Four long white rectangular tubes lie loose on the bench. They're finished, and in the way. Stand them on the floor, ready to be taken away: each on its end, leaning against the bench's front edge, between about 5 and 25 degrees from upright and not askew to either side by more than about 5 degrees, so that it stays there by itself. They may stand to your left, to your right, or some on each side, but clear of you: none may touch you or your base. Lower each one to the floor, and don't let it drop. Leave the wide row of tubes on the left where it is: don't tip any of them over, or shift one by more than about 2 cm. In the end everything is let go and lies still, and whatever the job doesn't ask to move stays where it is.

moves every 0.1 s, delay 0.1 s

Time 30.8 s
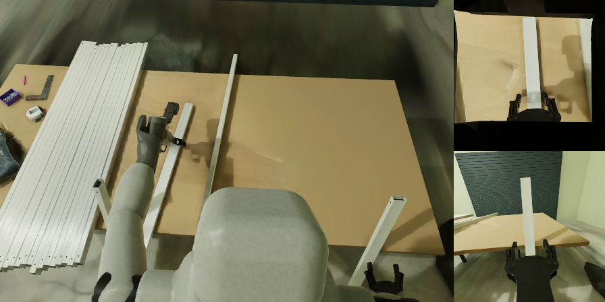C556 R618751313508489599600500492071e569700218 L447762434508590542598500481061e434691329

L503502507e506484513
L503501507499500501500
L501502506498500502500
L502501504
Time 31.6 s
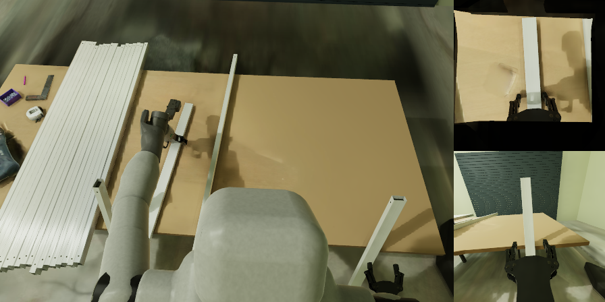C556 R618751313508489599600500492071e569700218 L448764438508592539598500481061e439683336

L502499501
hold
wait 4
L500500500500500500492
L500500500500500500492
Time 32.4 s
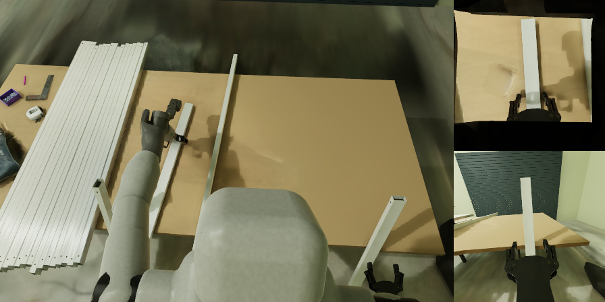C556 R618751313508489599600500492071e569700218 L448764438508592539598500480060e439682336

L500500500500500500485
L500500500500500500485
L500500500500500500485
L500500500500500500485
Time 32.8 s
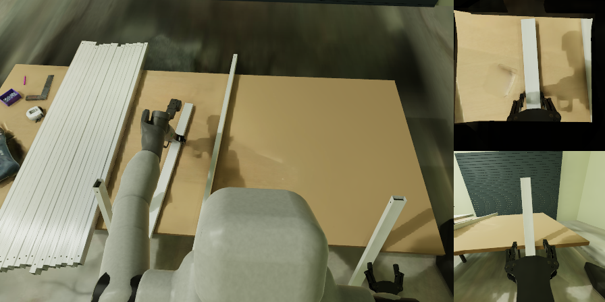C556 R618751313508489599600500492071e569700218 L448764438508592539598500480042e439682336

L500500500500500500485
L500500500500500500485
L500500500500500500492
L500500500500500500492
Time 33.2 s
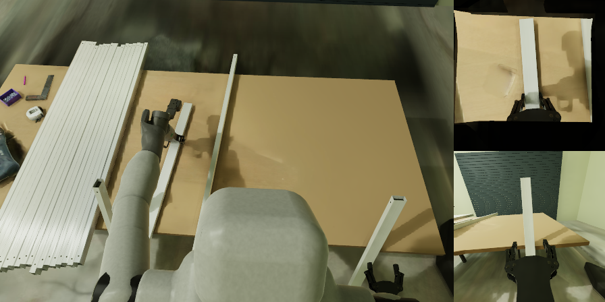C556 R618751313508489599600500492071e569700218 L448764438508592539598500480036e438683335

L499488492504500499492
L497475485508500499490
L493467473512500498490
L493463466513500497490
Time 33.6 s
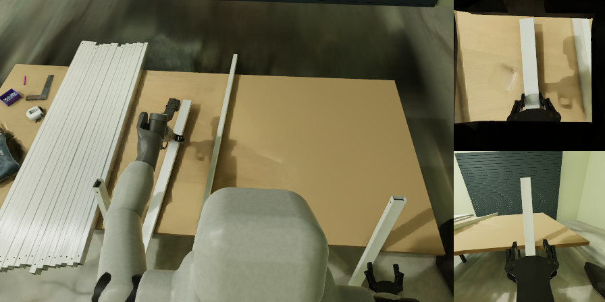C556 R618751313508489599600500492071e569700218 L448759435508589544598500480036e433690330

L491466459514500497490
L490468457514500497490
L490478459511500498490e474515444
L491483463510500499490e475507450
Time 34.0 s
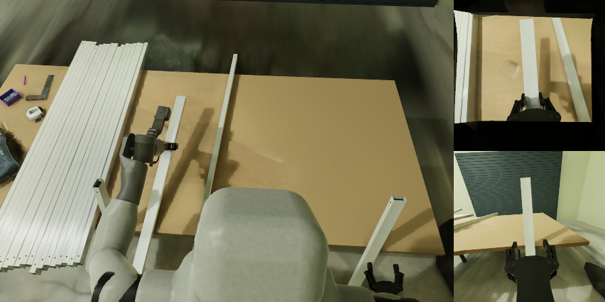C556 R618751313508489599600500492071e569700218 L445743419513577562598499480036e420705304

L490486466509500500490
L491488465509500499490
L491489464509499498490
L491492464509500498490
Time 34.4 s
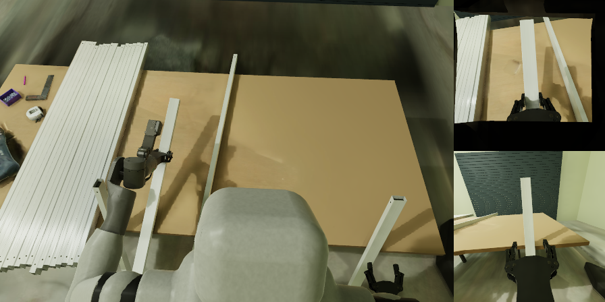C556 R618751313508489599600500492071e569700218 L442736406515567573598500480036e412706284

L492494463509500499490e482487445
L490497462509500499490e485483444
L492499462509500499490
L491502461509499499490
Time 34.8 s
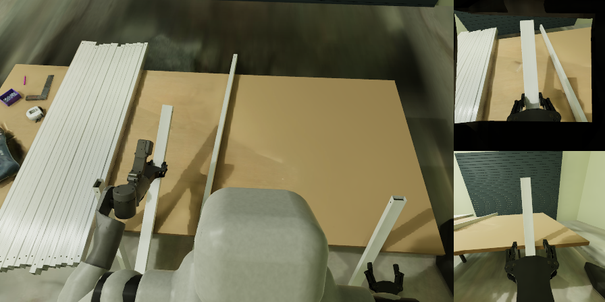C556 R618751313508489599600500492071e569700218 L440733394517557581598499480036e407703265

L492503461510500498490
L492505461510500498490
L491509461510499498490
L492511461510499498490
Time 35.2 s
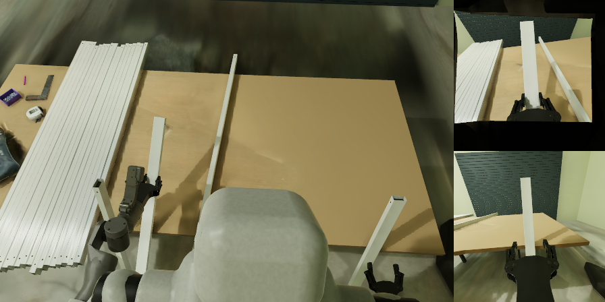C556 R618751313508489599600500492071e569700218 L437732379519540590598500480036e408694242

L491513463510499498490
L489515465511499498490
L487517466512498498490
L488519469510497498490
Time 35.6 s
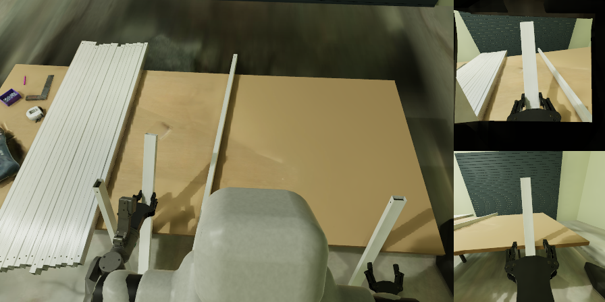C556 R618751313508489599600500492071e569700218 L434734367520524595598501480036e413688229

L486521471510496498490
L484521473512496498490
L489516482507497498490
L490515487506497499490
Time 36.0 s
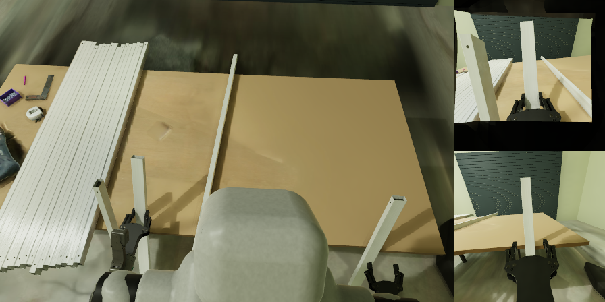C556 R618751313508489599600500492071e569700218 L428742354515505599599500485036e421690224

L489512487509497499490
L491513490506497499490e512512505
L493512493504497499490e511511505
L493509494505497500490
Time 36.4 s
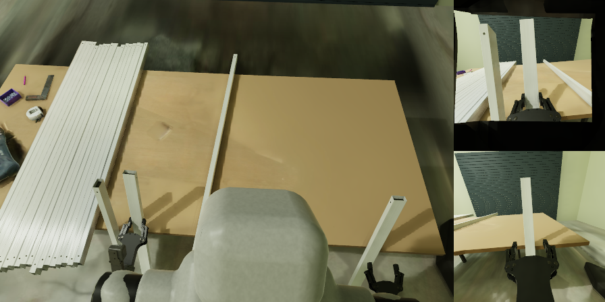C556 R618751313508489599600500492071e569700218 L425747349512496599599500488036e425694226

L493510494504498500490
L496509495503499499490
L497507496
L498506497e510507503
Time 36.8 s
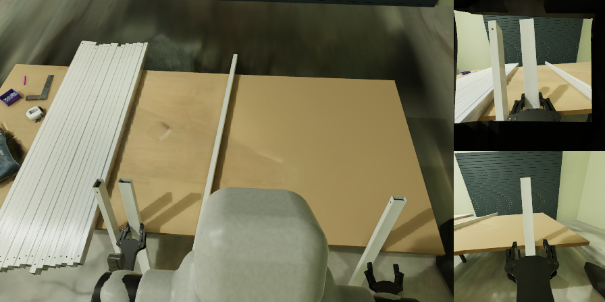C556 R618751313508489599600500492071e569700218 L422751347510491599600500490036e428697228

L499505498501499500490e512507502
L495504499
L496503498502499501490
L498504498
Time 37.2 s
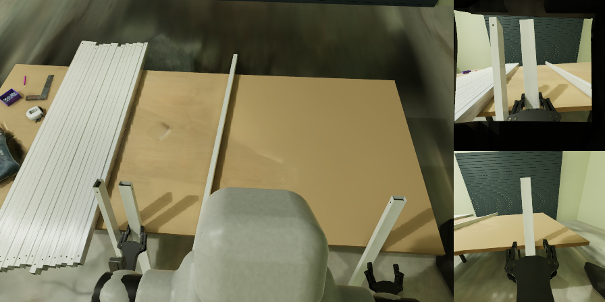C556 R618751313508489599600500492071e569700218 L422753346509489599600500491036e430699229

L499504499e507504502
L499503499e506503500
L497503498
L498503498
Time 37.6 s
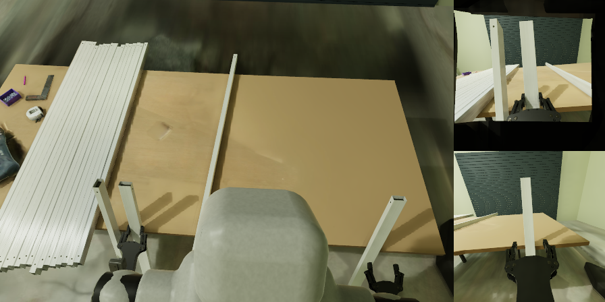C556 R618751313508489599600500492071e569700218 L422753346509488599600500491036e432701230

L498503498
L499503498
L499503498
L499503498
L499503498
L500503499
L500503499
L500503499
L500503499
L500503499
L500503499
L500503500
L500504501
L500503501499500500520
L500503500499500500520
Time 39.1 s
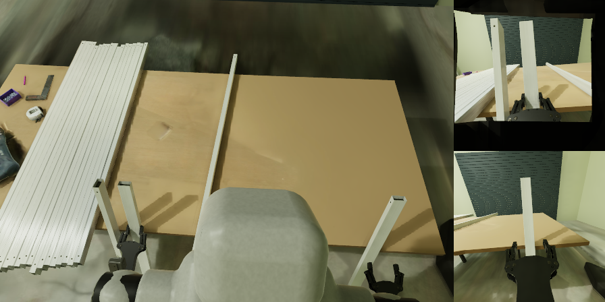C556 R618751313508489599600500492071e569700218 L422754346509489599600500491038e432701230

L500499500501500500515
L500496502
L501495503
L501496503
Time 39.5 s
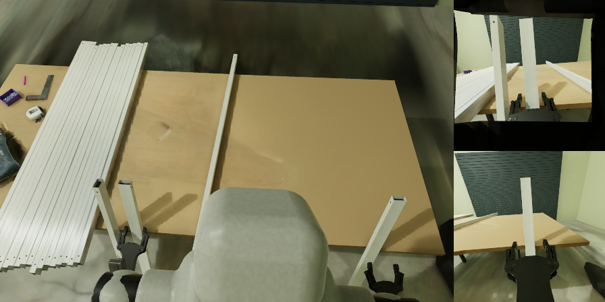C556 R618751313508489599600500492071e569700218 L422755345509490599600500491055e432701230

L501498502
L501492489499500500500
L501486476497500500500
L508479467491500500500e514462460
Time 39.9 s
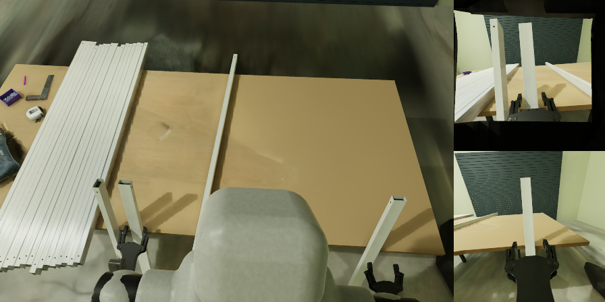C556 R618751313508489599600500492071e569700218 L422753345509489599600500491055e432700229

L516473467485500501500e517448453
L527468481486499502500
L536469495488499501500
L536476510494499500500e504479488
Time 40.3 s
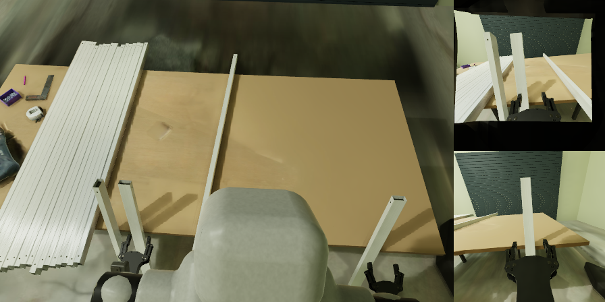C556 R618751313508489599600500492071e569700218 L431743334509509599600501491055e438682213

L531484517e493495499
L529490519
L526492524
L523494528e493518511
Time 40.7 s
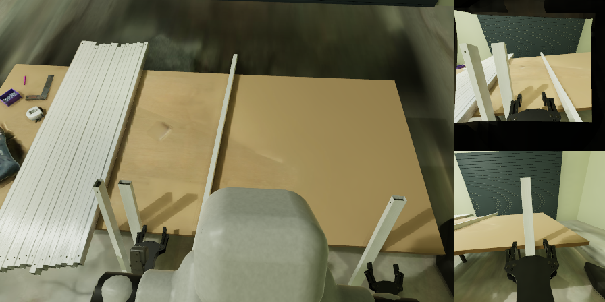C556 R618751313508489599600500492071e569700218 L443738340508513599600501491055e439680211

L521494528e488519513
L523496529498502500500
L521497531495502500500
L519494531496501500500
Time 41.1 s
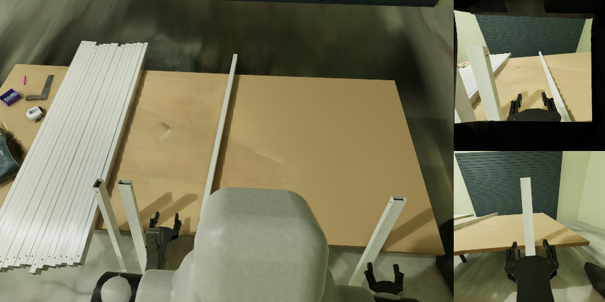C556 R618751313508489599600500492071e569700218 L451738351509516598600501491055e437687216

L518495532496501500500e491524521
L518497533495501500500e490526526
L518496532496501500500
L517497533496501500500
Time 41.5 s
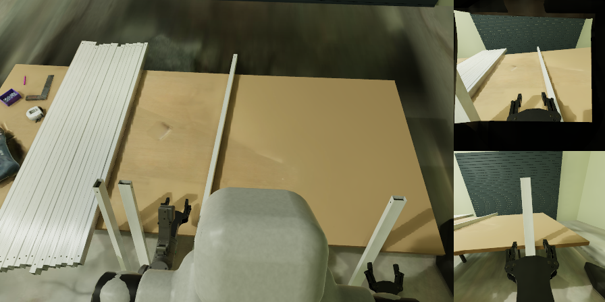C556 R618751313508489599600500492071e569700218 L459738363509525596599501490055e436697224

L516499534495501500500
L515498533495501500500e500525535
L515498533495500500517e499524538
L516499535494501501517
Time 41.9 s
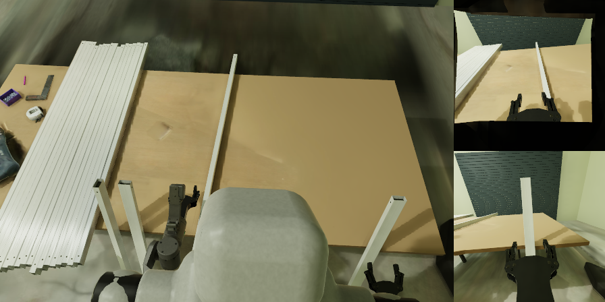C556 R618751313508489599600500492071e569700218 L464738374510532594599500489055e437706235

L516499534495501501511
L515499534495501500500
L515502534494501500500
L514500534495501500500
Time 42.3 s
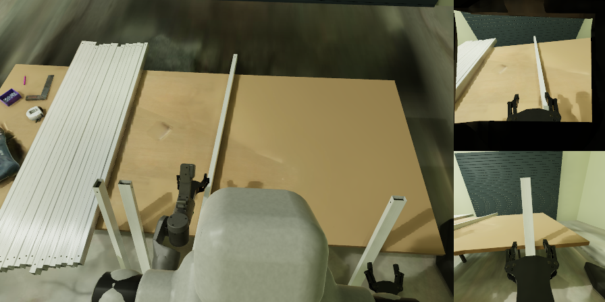C556 R618751313508489599600500492071e569700218 L471740389511542590599501488071e441715253

L515500533495501500500e504509545
L515501534494500501500e503507548
L513501534495501502500
L514501534495501501500
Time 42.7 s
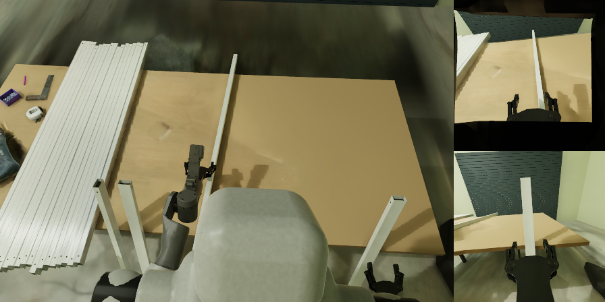C556 R618751313508489599600500492071e569700218 L477741401511550586599501487071e444718270

L514504534494501500500
L515502533494501500500
L514503534494501500500
L514504535494501500500e504489546
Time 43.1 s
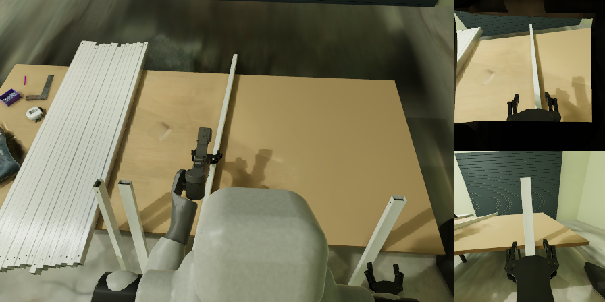C556 R618751313508489599600500492071e569700218 L481743412511557581599501486071e449718285

L513504533494501500500e501487545
L509505533494501502500
L510506533494500502500
L512506530494500501500
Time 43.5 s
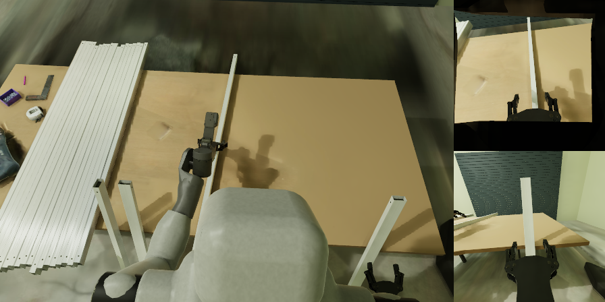C556 R618751313508489599600500492071e569700218 L486746425511564576599501485071e452714302

L508503519496501500500e499485527
L505504515497501500500e494486522
L500506516498500502500
L502505516498500501500
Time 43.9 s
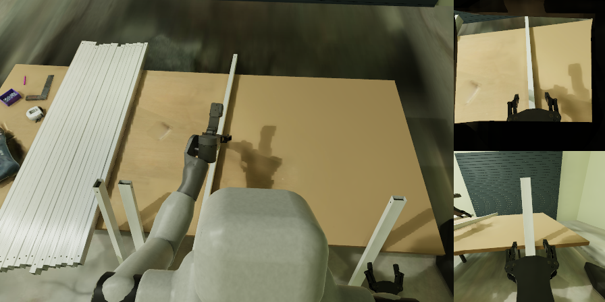C556 R618751313508489599600500492071e569700218 L490748435511569571599500484071e454707315

L504504512497501500500
L503503510
L503502508
L503503506499500500500e496491511
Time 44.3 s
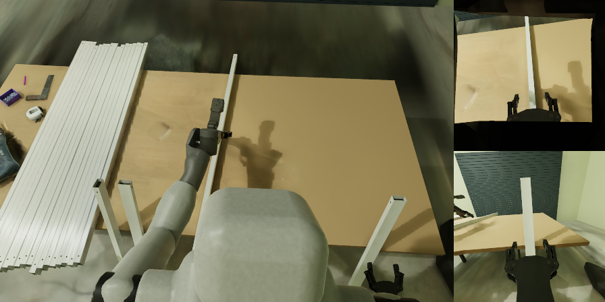C556 R618751313508489599600500492071e569700218 L491750440511571569599500484071e455702321

L503503506e495490512
L498501508499500502500
L499502507
L502501504
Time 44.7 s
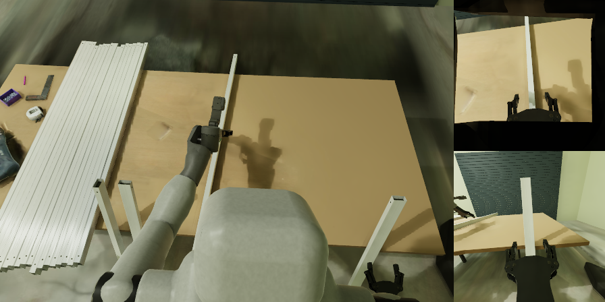C556 R618751313508489599600500492071e569700218 L491751442511573568599501484071e454699324

L502501501
hold
hold
hold
L501512503499500500482
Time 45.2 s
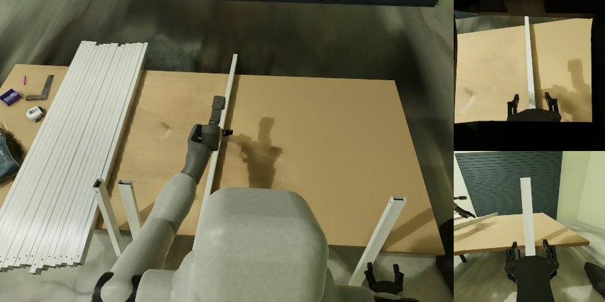C556 R618751313508489599600500492071e569700218 L491751443511573568599501484071e455698325

L501524506499500500482
L499525503499500500488
L499520501
L500511500500500500460
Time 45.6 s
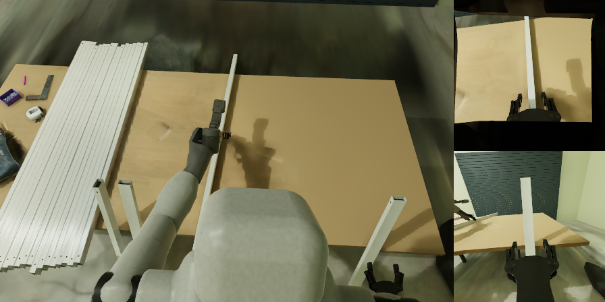C556 R618751313508489599600500492071e569700218 L492759445511573567599500484054e457696327

L501504499500500500460
L501500500500500500460
L500500500500500500477
L500500500500500500483
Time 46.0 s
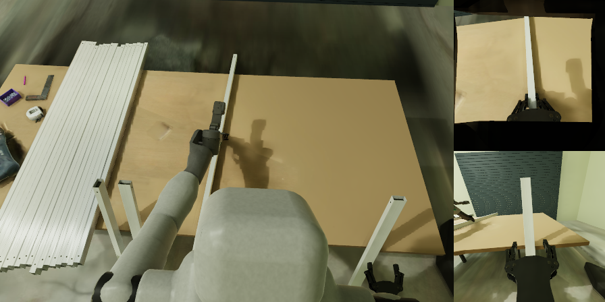C556 R618751313508489599600500492071e569700218 L492761445511573567599500484018e457696327

L500500500500500500483
L500500500500500500483
L494496491
L488492483
L481493475500501500490e470522476
L480495472e468521473
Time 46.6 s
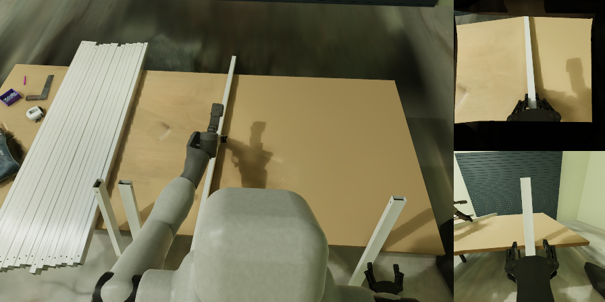C556 R618751313508489599600500492071e569700218 L489759440511574567599500483018e453700323

L479498471
L482499470
L480498470501501499490
L481498471
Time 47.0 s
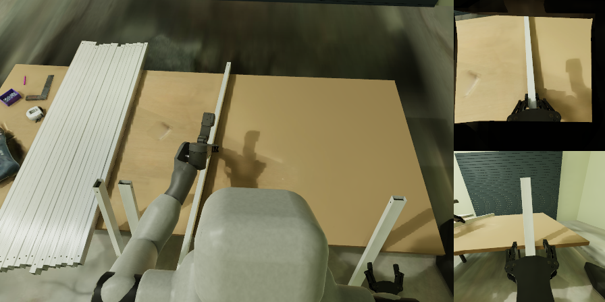C556 R618751313508489599600500492071e569700218 L482758429512574567598501482018e443707313

L481499469
L482499468
L481499469
L482499469500501500490
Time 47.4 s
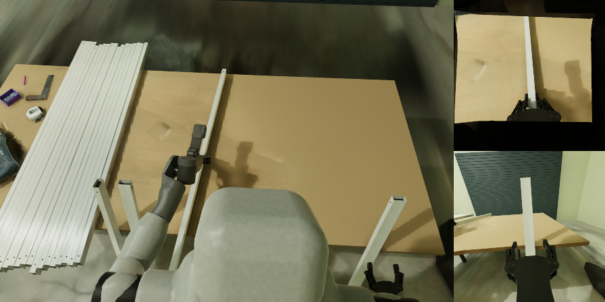C556 R618751313508489599600500492071e569700218 L474758415513573567598500481018e433712300

L482499468
L483499468
L484499468
L485499467
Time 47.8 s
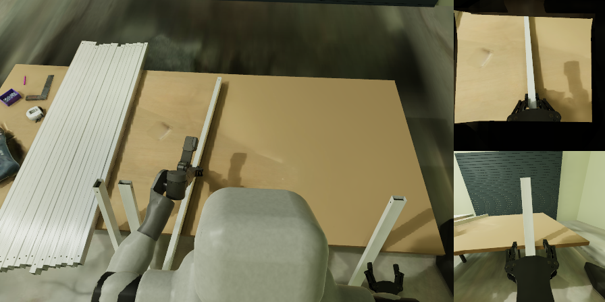C556 R618751313508489599600500492071e569700218 L469758404514573567598500480018e426713289

L485499468500501500490e476493470
L485499467e475490470
L484499466
L487500466
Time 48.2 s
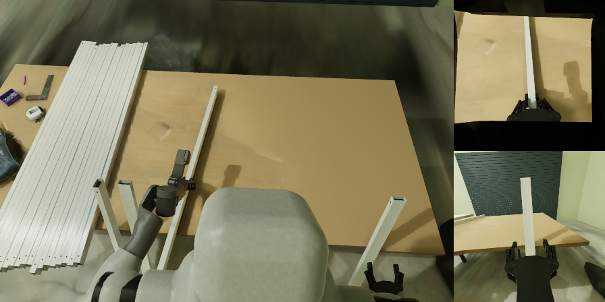C556 R618751313508489599600500492071e569700218 L463758391515573566598500479018e418711277

L488501466500501501490
L488501466
L489501466
L492504474
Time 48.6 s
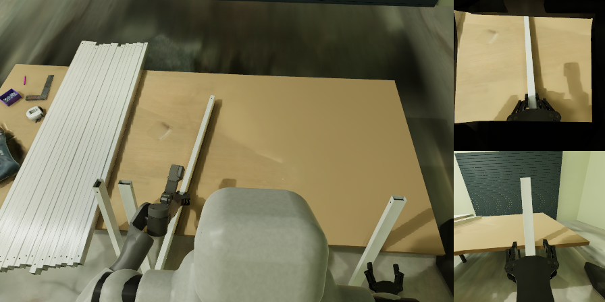C556 R618751313508489599600500492071e569700218 L458759376515573566598500478018e411706263

L494507482
L496504491500501500527
L497501497500501500527
L498499501500500500522
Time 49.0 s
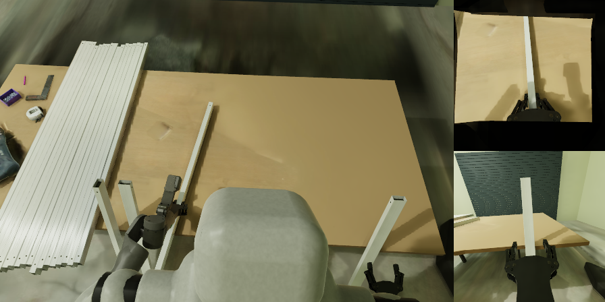C556 R618751313508489599600500492071e569700218 L456761369516573566597500477030e408702257

L498500501500500500505
L498500501
L498499501
hold
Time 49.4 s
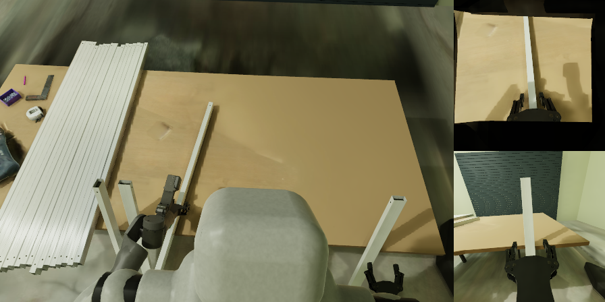C556 R618751313508489599600500492071e569700218 L456760370516573566597500477043e408702258

L501498512
L505496524
L509496534
L510498536499500500500
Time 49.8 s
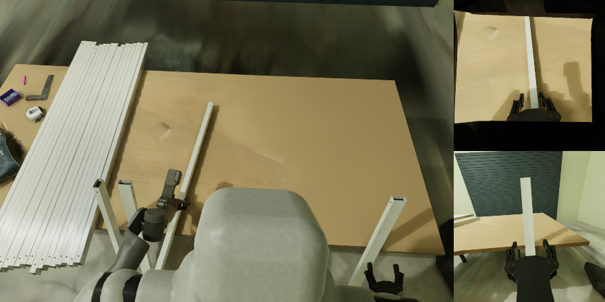C556 R618751313508489599600500492071e569700218 L457760376515574566597501477043e410705263

L509499532
L509498533499500500500
L510500534498500500500
L510498532498500499500
